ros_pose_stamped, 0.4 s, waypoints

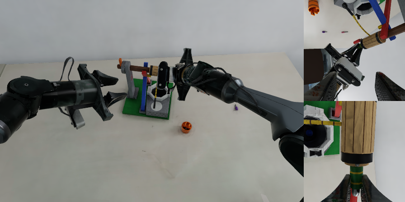R 472 -90 181, 70 11 -70, 71 -14 69, 14. L 338 103 280, 46 -71 -53, 88 45 16, 48. Camera -2 27 714, 56 -3 -83, -5 -100 0
right_pose: {position: {x: 0.4724, y: -0.0901, z: 0.1813}, orientation: {x: 0.682, y: 0.622, z: 0.321, w: 0.211}}
right_gripper: {position: 0.0139}
left_pose: {position: {x: 0.3381, y: 0.1033, z: 0.2798}, orientation: {x: 0.489, y: 0.725, z: -0.188, w: 0.447}}
left_gripper: {position: 0.0477}

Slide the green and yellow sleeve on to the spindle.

right_pose: {position: {x: 0.4725, y: -0.0873, z: 0.1834}, orientation: {x: 0.691, y: 0.626, z: 0.308, w: 0.188}}
right_gripper: {position: 0.0000}
left_pose: {position: {x: 0.3380, y: 0.1031, z: 0.2796}, orientation: {x: 0.489, y: 0.725, z: -0.188, w: 0.446}}
left_gripper: {position: 0.0480}
